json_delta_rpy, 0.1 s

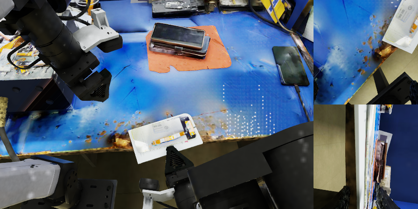R 108 -4 6, 93 33 -16, 15 6 99, 30. L 190 170 181, 9 -17 -98, -71 -70 6, 94. Camera -78 14 539, 53 4 -85, 5 -100 -2

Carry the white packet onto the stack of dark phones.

{"right": {"position": {"x": -2.1, "y": -0.7, "z": 0.2}, "rotation": {"roll": -0.4, "pitch": -0.3, "yaw": 0.4}}, "left": {"position": {"x": 0.1, "y": 2.0, "z": 0.6}, "rotation": {"roll": -0.1, "pitch": -0.2, "yaw": 0.1}}}
